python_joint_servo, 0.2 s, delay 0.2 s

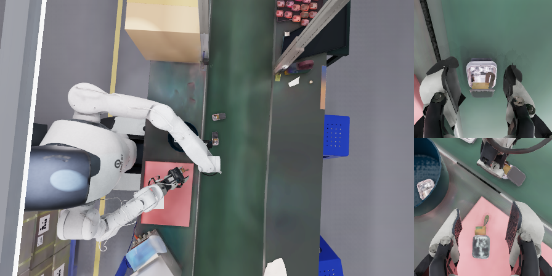R joints -89 -63 63 -134 -70 3 61, 365 -52 130, 64 49 -59, 61 -79 0, 55. L joints 9 -94 5 -40 -158 39 67, 496 11 21, 0 1 -100, 100 9 0, 49. Camera 480 83 1281, 0 5 -100, 100 7 0
right.servo_j([-1.550, -1.106, 1.108, -2.331, -1.230, 0.046, 1.059])
right.gripper.move(0.055)
left.servo_j([0.152, -1.634, 0.083, -0.696, -2.754, 0.672, 1.167])
left.gripper.move(0.049)

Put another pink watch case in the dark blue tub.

right.gripper.move(0.056)
left.servo_j([0.174, -1.659, 0.084, -0.648, -2.728, 0.685, 1.138])
